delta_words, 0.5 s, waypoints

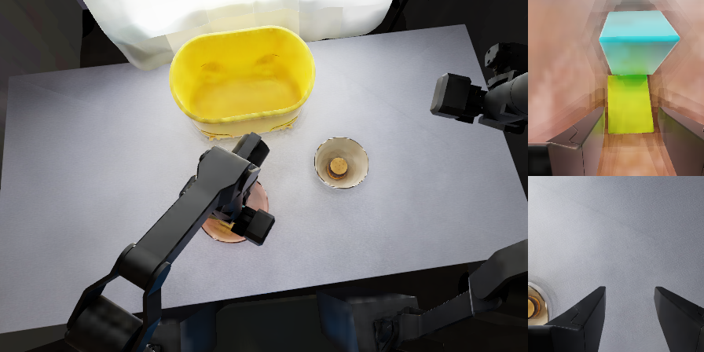R 359 535 254, 7 97 24, 97 -1 -25, 33. L -79 720 101, -9 98 -17, 88 0 -48, 36. Camera 757, 0 96 27, 100 0 0

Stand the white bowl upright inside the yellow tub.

R right 0 open 1 L right 26 up 96 away 18 tipaway 8 tipright 4 close 6
